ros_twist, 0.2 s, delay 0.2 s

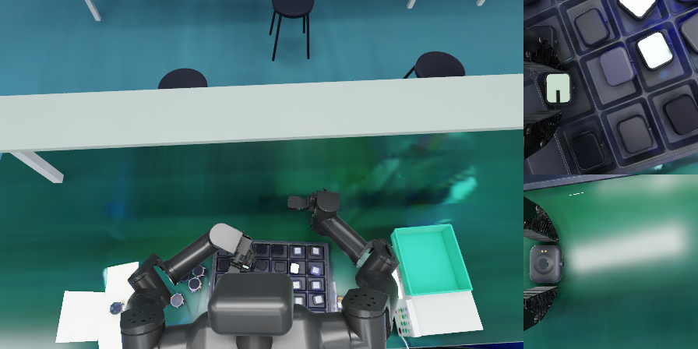R 438 -268 2, -1 0 -100, 98 -21 -1, 52. L 277 39 36, 1 0 -100, 45 89 0, 44. Camera 30 -19 1410, 42 -2 -91, -7 -100 -1

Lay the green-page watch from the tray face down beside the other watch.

right_twist: {linear: {x: -0.003, y: -0.002, z: 0.093}, angular: {x: 0.01, y: 0.01, z: 0.00}}
right_gripper: {position: 0.057}
left_twist: {linear: {x: -0.005, y: -0.003, z: -0.028}, angular: {x: 0.00, y: 0.00, z: 0.00}}
left_gripper: {position: 0.039}
